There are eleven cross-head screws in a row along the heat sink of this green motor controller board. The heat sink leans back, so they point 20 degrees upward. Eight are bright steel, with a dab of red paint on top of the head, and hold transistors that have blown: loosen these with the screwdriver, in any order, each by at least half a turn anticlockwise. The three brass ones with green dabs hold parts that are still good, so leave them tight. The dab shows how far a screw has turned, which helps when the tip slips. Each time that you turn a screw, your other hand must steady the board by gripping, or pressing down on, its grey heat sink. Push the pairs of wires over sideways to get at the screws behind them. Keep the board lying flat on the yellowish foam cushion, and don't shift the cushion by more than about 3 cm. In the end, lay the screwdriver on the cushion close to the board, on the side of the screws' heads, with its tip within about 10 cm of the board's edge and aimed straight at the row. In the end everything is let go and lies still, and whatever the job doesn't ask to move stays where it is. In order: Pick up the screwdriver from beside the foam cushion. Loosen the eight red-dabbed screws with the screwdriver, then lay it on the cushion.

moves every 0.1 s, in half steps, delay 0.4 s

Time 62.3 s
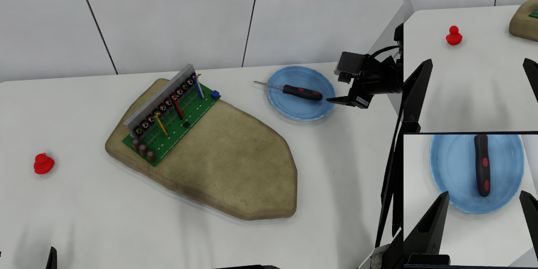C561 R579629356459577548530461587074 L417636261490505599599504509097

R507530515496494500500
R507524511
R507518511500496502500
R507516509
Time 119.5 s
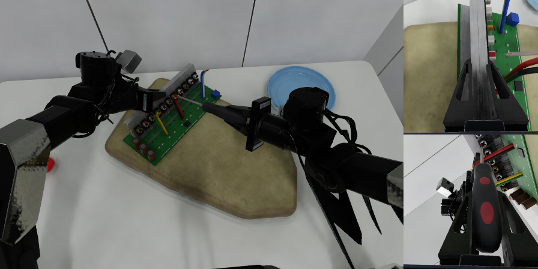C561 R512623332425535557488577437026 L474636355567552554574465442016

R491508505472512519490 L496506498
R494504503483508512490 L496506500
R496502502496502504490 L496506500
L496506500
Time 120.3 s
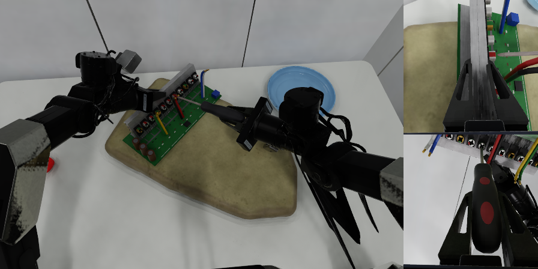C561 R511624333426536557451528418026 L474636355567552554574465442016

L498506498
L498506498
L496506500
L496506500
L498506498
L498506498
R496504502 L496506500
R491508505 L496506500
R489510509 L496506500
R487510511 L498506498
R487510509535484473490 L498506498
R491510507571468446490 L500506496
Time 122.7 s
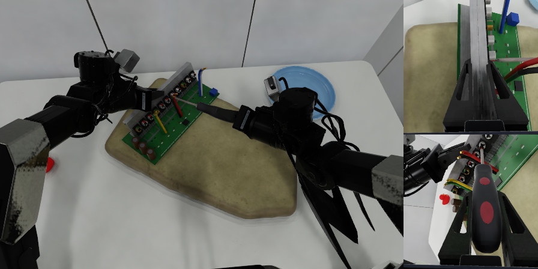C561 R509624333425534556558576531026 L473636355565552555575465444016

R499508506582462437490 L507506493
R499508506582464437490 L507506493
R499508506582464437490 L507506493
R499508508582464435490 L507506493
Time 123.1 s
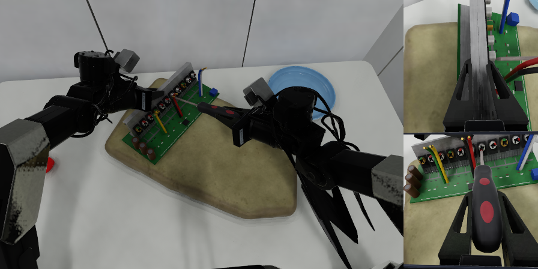C561 R509624333424534556562510578026 L473636355565552555575465444016

R499506508582464437490 L507504493
R499506508582464437490 L507506493
R499504508584464438490 L507506493
R499504510584464438490 L507506493
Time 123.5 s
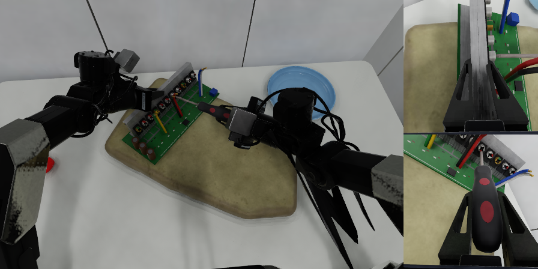C561 R509625333424534555526438574026 L473636355565552555575465444016

R499502510584464438490 L507504493
R499502508584462438490 L507504493
R499500508584462440490 L507506493
R497500508584462440490 L507506493
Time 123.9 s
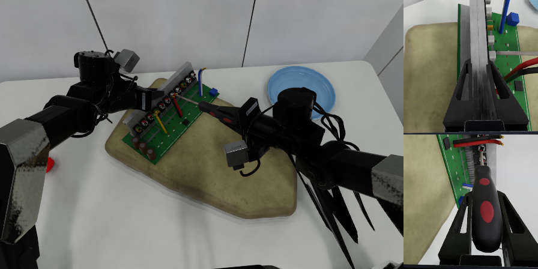C561 R509625333425536555472407523026 L473636355565552555575465444016

R506496499549478466490 L507506493
R517490492513496493490 L507506493
R523486486489506509490 L507506493
R526486480476512518490 L507506493
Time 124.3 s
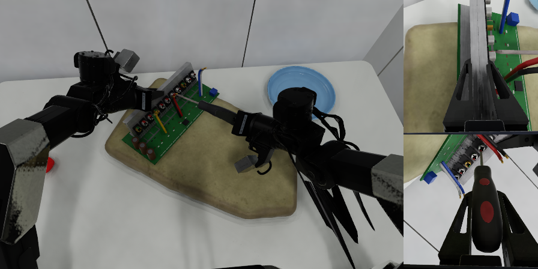C561 R509626333425536556439429464026 L473636355565552555575465444016

R526490482478510516490 L507506493
R524494484485506509490 L507506493
R521496486489504507490 L507506493
R519496488491504505490 L507506493
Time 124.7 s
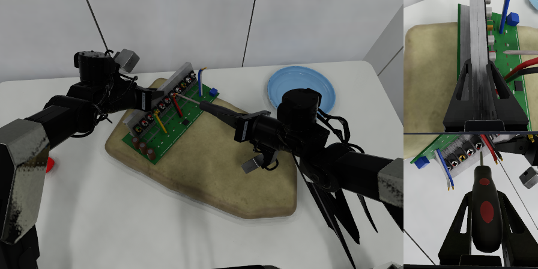C561 R510624331425535556435443449026 L473636355565552555575465444016

R517498490493504505490 L507506493
R517496490493504505490 L507506493
R517496488491502505490 L507506493
R515496489494502503490 L507506493
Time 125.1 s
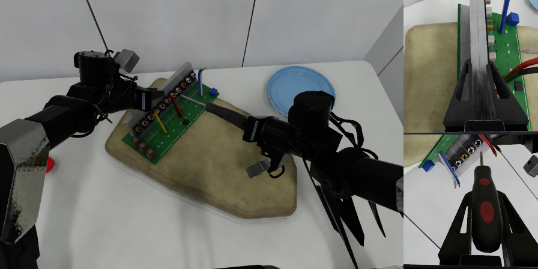C561 R514622329425535556438434458026 L473636355565552555575465444016

R511500495 L507506493
R506504497 L507506493
R504506498 L507506493
R504504498 L507506493
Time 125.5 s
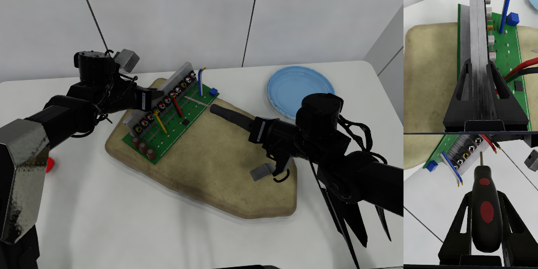C561 R516621327425535556440430462026 L473636355565552555575465444016

R504504498 L507506493
R504504498 L507506493
R504504498 L507506493
R504504498 L507506493
R504504498 L507506493
R504502500 L507506493
L507506493
L507506493
L507506493
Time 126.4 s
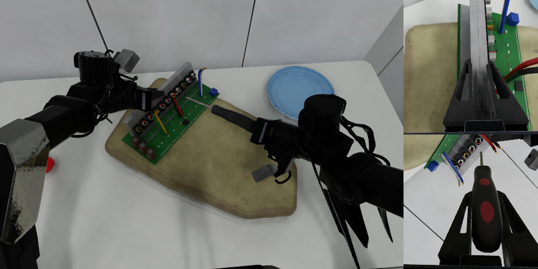C561 R517621326425535556440429463026 L473636355565552555575465444016

L507506493
R480500476490500503490 L507506493
R460500454479500508490 L507506493
R453496447481498506490 L507506493
R460500476481502512490 L507506493
R467502505478508518490 L507506493
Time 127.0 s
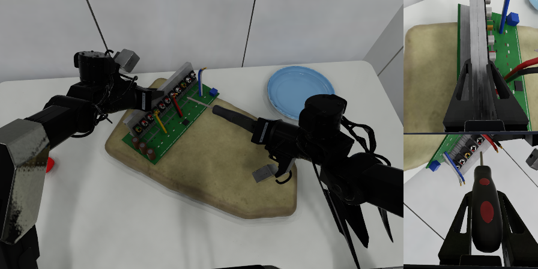C561 R517621326425536556439428465026 L473636355565552555575465444016

R470508521476512520490 L507506493
R468516523474512520490 L507506493
R486508523474512522490 L507506493
R506502525472514521490 L507506493
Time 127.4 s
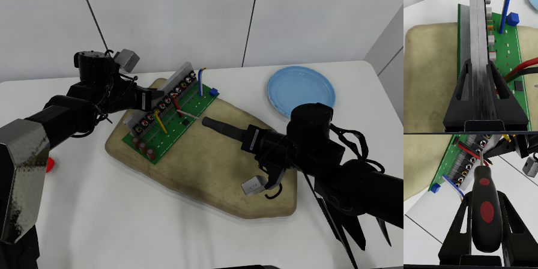C561 R511621320424538552445419479026 L473636355565552555575465444016

R516496526474514522490 L507506493
R518496526478512520490 L507506493
R512498519485508515490 L507506493
R503498506485510513490 L507506493
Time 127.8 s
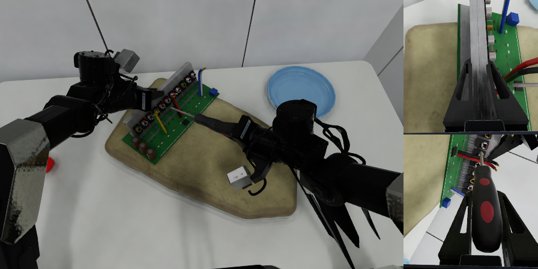C561 R507624324423538551457410501026 L473636355565552555575465444016

R496498496481510514490 L507506493
R495498491485508511490 L507506493
R496498496461520530490 L507506493
R496498498431534554490 L507506493
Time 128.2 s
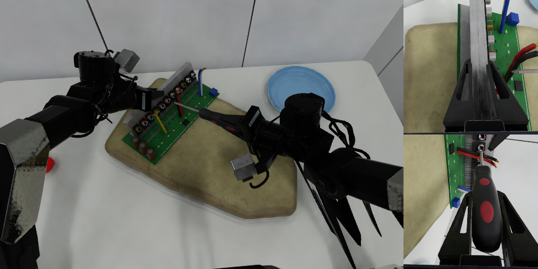C561 R510624327422536551470407518026 L473636355565552555575465444016

R498500498420538561490 L507506493
R498502498422536561490 L507506493
R498502498422538561490 L507506493
R498502498422538559490 L507506493
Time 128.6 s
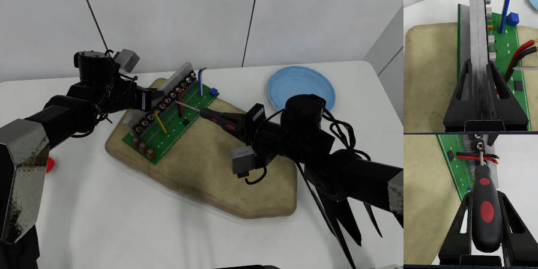C561 R510623327422534553492411545026 L473636355565552555575465444016

R496502498422536559490 L507506493
R498500498422536561490 L507506493
R498500498420538561490 L507506493
R496500498420538561490 L507506493
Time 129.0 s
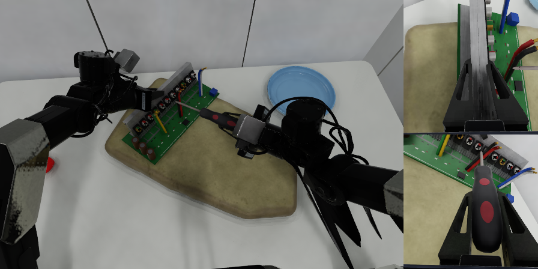C561 R510623327423531556543460581026 L473636355565552555575465444016

R496498498422538561490 L507506493
R496500498422538559490 L507506493
R496498498422536561490 L507506493
R496494500422536561490 L507506493
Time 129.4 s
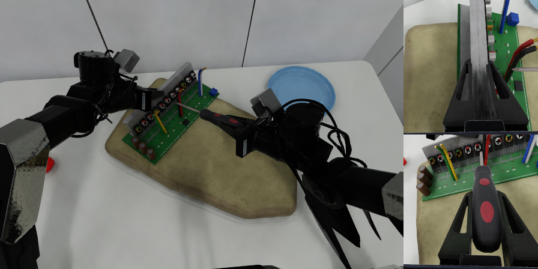C561 R510623327426531559567533567026 L473636355565552555575465444016

R498494500422538561490 L507506493
R496494500422538561490 L507506493
R496494500422538561490 L505506492
R496494500422538561490 L507506493
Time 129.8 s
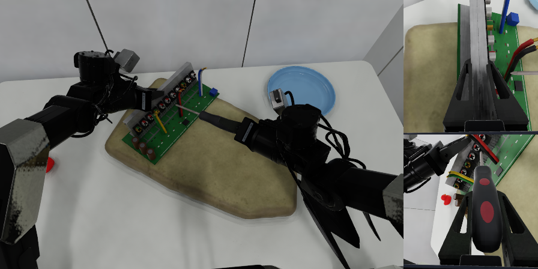C561 R510624327428534561550586511026 L473636355565552555575465444016

R496494500422538561490 L507506493
R498494502422536561490 L507506493
R493496505446526543490 L507506493
R489498507468516525490 L507506493
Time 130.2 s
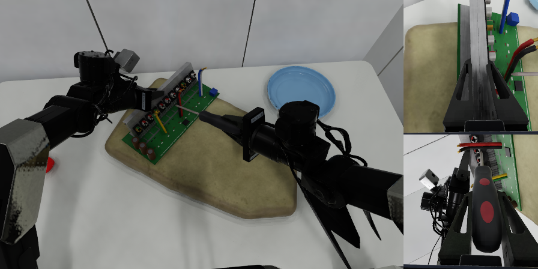C561 R510624327430538560502585448026 L473636355565552555575465444016

R489502509474512520490 L507506493
R489504507472512521490 L507506493
R494502503485508513490 L507506493
R496500502 L507506493
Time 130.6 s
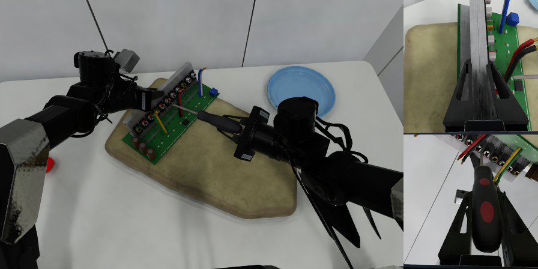C561 R509624326428540557462546420026 L473636355565552555575465444016

R496498502 L507506493
L507506493
L507506493
L507506493
